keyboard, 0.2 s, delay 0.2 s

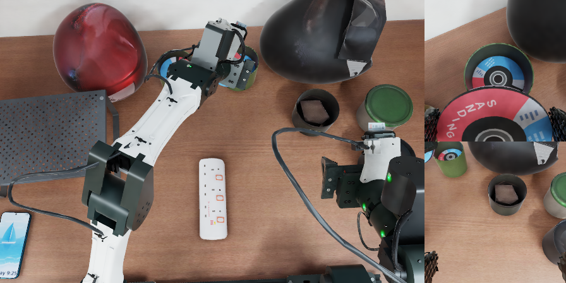R 247 617 195, -4 64 76, 100 0 5, 91. L 32 740 492, 30 71 63, 90 1 -44, 89. Camera 909, -1 93 36, 100 1 0

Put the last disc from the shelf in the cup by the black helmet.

L> x17
